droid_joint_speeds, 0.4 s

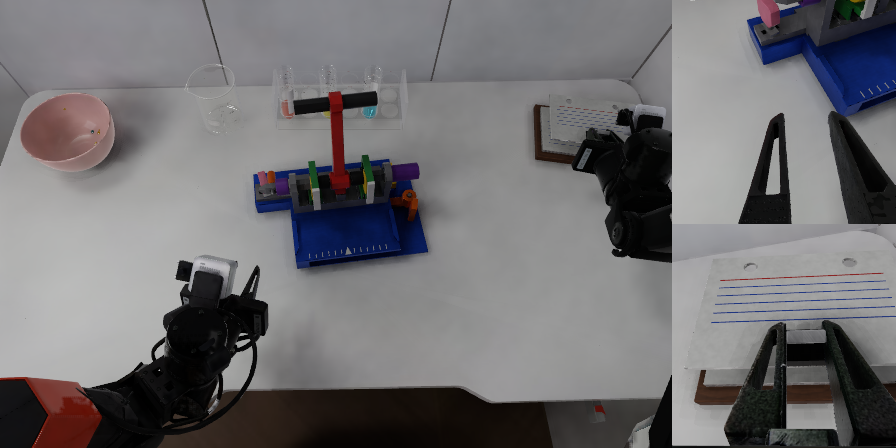R joints -11 130 -60 -52 1 3, 553 -431 68, 93 -17 -34, -18 -98 0, 19. L joints -45 99 -16 -61 30 -11, 299 137 106, 91 -23 -35, -24 -97 0, 24. Camera 68 17 696, 46 -1 -89, -1 -100 0

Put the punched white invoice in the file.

[0.00, 0.03, 0.02, -0.06, -0.01, 0.00, 0.92, 0.00, 0.00, 0.00, 0.00, 0.00, 0.00, 0.75]
